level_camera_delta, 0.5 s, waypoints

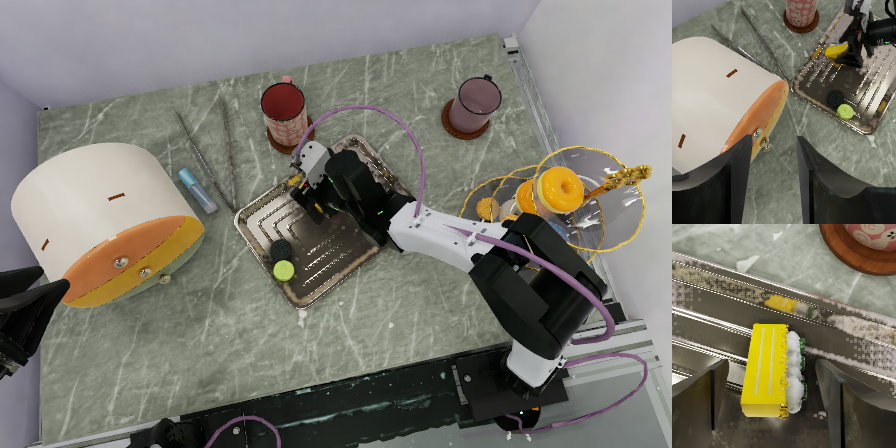R -49 731 269, -67 57 48, 58 0 81, 67. L -306 386 42, 32 42 85, 93 0 -36, 34. Camera 761, 0 97 26, 100 0 0

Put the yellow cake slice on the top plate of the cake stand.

R500500500500500500479 L500500500500500500501
